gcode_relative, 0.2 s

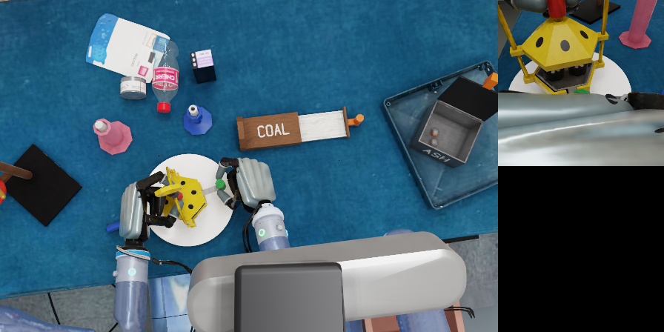R 372 57 86, -1 86 -52, 100 0 -1, 18, tips -32 86 129, -30 127 130, -28 83 92, -42 84 79, -72 97 92. L 347 141 153, 29 -92 -25, 95 30 1, 17, tips 16 84 122, 13 125 124, 15 85 84, 29 85 71, 58 99 87. Camera 239 3 1121, 16 -1 -99, -6 -100 0

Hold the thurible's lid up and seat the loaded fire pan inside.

T1 G91 G1 X0.0 Y0.0 Z0.0 A-0.1 B0.1 C0.0 S0.0
T2 G91 G1 X0.0 Y0.0 Z0.0 A0.0 B0.0 C0.0 S0.0
